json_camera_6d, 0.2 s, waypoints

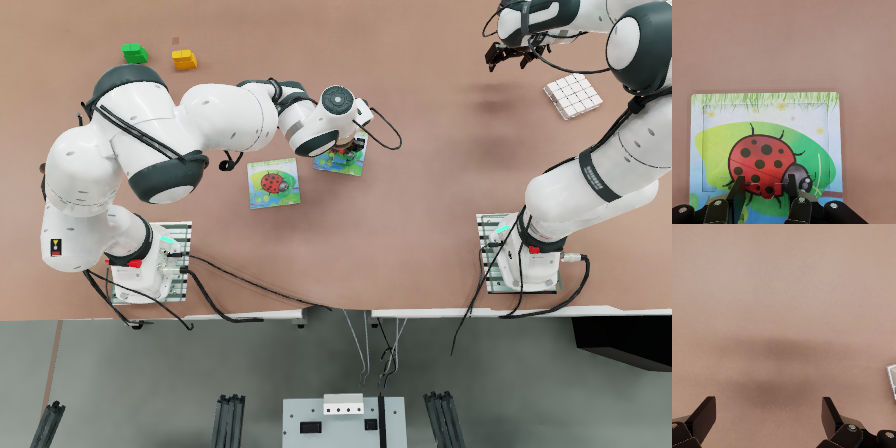R 498 -456 1229, 1 29 96, 100 -10 2, 89. L 15 -223 1252, 4 12 99, 98 17 -6, 39. Camera 1165, -1 -30 -96
{"right": {"position": [0.498, -0.456, 1.229], "rotation": [-0.098, -0.952, 0.290, 0.995, -0.098, 0.015], "gripper": 0.089}, "left": {"position": [0.015, -0.223, 1.252], "rotation": [0.179, -0.978, 0.109, 0.983, 0.173, -0.060], "gripper": 0.039}}

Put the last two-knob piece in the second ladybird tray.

{"right": {"position": [0.495, -0.462, 1.231], "rotation": [-0.105, -0.949, 0.297, 0.994, -0.103, 0.023], "gripper": 0.089}, "left": {"position": [0.012, -0.220, 1.253], "rotation": [0.175, -0.977, 0.117, 0.984, 0.170, -0.055], "gripper": 0.029}}
